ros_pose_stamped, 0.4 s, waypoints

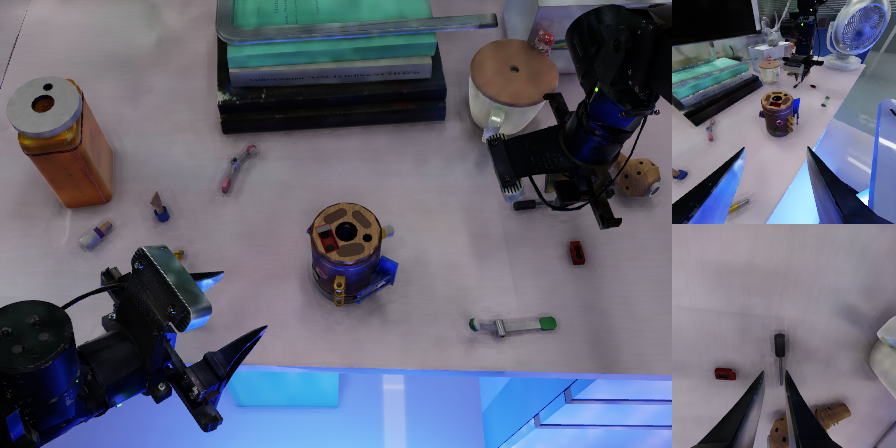R 397 -247 29, -3 7 -100, 99 17 -1, 22. L 223 100 127, 59 -73 -34, -78 -63 0, 60. Camera 6 3 682, 48 1 -88, 0 -100 -1
right_pose: {position: {x: 0.3969, y: -0.2469, z: 0.0289}, orientation: {x: -0.645, y: -0.763, z: -0.019, w: 0.034}}
right_gripper: {position: 0.0217}
left_pose: {position: {x: 0.2235, y: 0.0998, z: 0.1271}, orientation: {x: 0.739, y: -0.351, z: 0.519, w: 0.248}}
left_gripper: {position: 0.0596}

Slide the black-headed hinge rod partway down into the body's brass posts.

right_pose: {position: {x: 0.4014, y: -0.2448, z: 0.0121}, orientation: {x: -0.643, y: -0.765, z: -0.026, w: 0.028}}
right_gripper: {position: 0.0222}
left_pose: {position: {x: 0.2235, y: 0.0998, z: 0.1272}, orientation: {x: 0.739, y: -0.352, z: 0.518, w: 0.248}}
left_gripper: {position: 0.0603}
